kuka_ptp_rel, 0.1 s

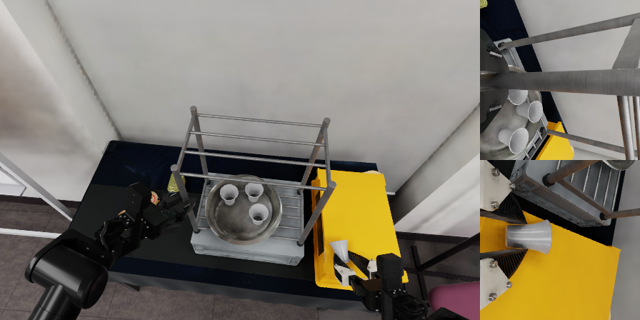R joints -8 -76 60 -112 -72 4 -22, 444 -302 142, 66 17 -73, 25 -97 0, 40. L joints 13 33 0 -126 25 45 -17, 493 192 349, 74 -47 -47, -53 -85 0, 18. Camera 152 3 1051, 57 7 -82, 12 -99 0

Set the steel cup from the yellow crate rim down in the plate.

R: PTP_REL {A1 -0.09, A2 -0.89, A3 -0.11, A4 -0.98, A5 -0.31, A6 0.18, A7 -0.02}
R: GRIP(0.0)
L: GRIP(0.0)
